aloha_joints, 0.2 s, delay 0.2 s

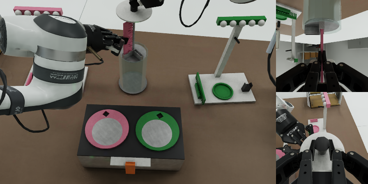R joints 5 16 25 -88 50 128 -79, 607 54 370, 8 82 -57, 99 -10 0, 30. L joints -37 -3 0 -126 -100 170 -73, 583 88 248, 62 -60 -51, 70 71 1, 5. Camera 36 4 733, 59 4 -81, 9 -100 1
[-0.651, -0.060, 0.003, -2.198, -1.753, 2.966, -1.269, 0.06, 0.085, 0.272, 0.431, -1.544, 0.865, 2.233, -1.382, 0.34]

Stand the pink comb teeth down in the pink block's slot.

[-0.639, -0.171, 0.016, -2.291, -1.686, 2.936, -1.325, 0.00, 0.086, 0.273, 0.433, -1.544, 0.858, 2.225, -1.386, 0.00]
